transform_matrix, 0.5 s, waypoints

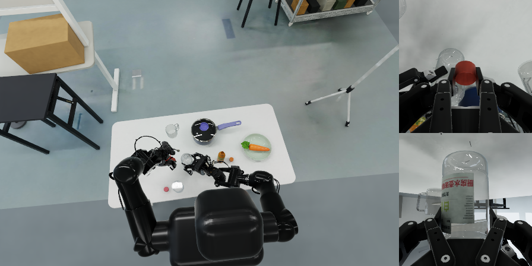R 397 106 82, 57 68 -46, -76 65 1, 68. L 385 184 130, 20 -29 -94, 84 54 2, 31. Camera 46 40 1272, 40 -3 -92, -9 -100 -1
right matrix: -0.305 -0.762 0.572 0.397 -0.350 0.648 0.677 0.106 -0.886 0.006 -0.464 0.082; gripper: 0.068
left matrix: -0.504 0.840 0.204 0.385 0.789 0.543 -0.288 0.184 -0.352 0.016 -0.936 0.130; gripper: 0.031

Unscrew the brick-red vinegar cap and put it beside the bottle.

right gripper: 0.028
left matrix: -0.201 0.977 0.077 0.380 0.917 0.215 -0.337 0.184 -0.346 0.003 -0.938 0.072; gripper: 0.000
